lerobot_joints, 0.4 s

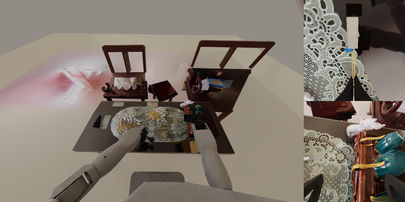R joints 6 -9 0 97 0 -40 -1, 594 -292 181, 78 -9 -62, 1 -99 16, 89. L joints 10 31 -47 -90 -57 18 75, 416 138 40, 0 1 -100, -92 38 0, 2. Torso joints -415. Base. Camera 158 59 914, 63 0 -78, 1 -100 0
{"right_j1.pos": 6.1, "right_j2.pos": -9.1, "right_j3.pos": 0.3, "right_j4.pos": 97.2, "right_j5.pos": 0.0, "right_j6.pos": -40.1, "right_j7.pos": -0.9, "right_grip.pos": 99, "left_j1.pos": 10.4, "left_j2.pos": 31.3, "left_j3.pos": -47.1, "left_j4.pos": -90.3, "left_j5.pos": -57.1, "left_j6.pos": 17.6, "left_j7.pos": 75.3, "left_grip.pos": 2, "t1.pos": -415.0, "forward.pos": 0.0, "left.pos": 0.0, "turn_left.pos": 0.0}

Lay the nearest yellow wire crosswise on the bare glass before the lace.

{"right_j1.pos": 6.1, "right_j2.pos": -9.1, "right_j3.pos": 0.3, "right_j4.pos": 97.2, "right_j5.pos": 0.0, "right_j6.pos": -40.1, "right_j7.pos": -0.9, "right_grip.pos": 99, "left_j1.pos": 9.1, "left_j2.pos": 26.8, "left_j3.pos": -48.6, "left_j4.pos": -91.5, "left_j5.pos": -60.3, "left_j6.pos": 26.8, "left_j7.pos": 77.3, "left_grip.pos": 0, "t1.pos": -415.0, "forward.pos": -0.2, "left.pos": -0.1, "turn_left.pos": 0.0}
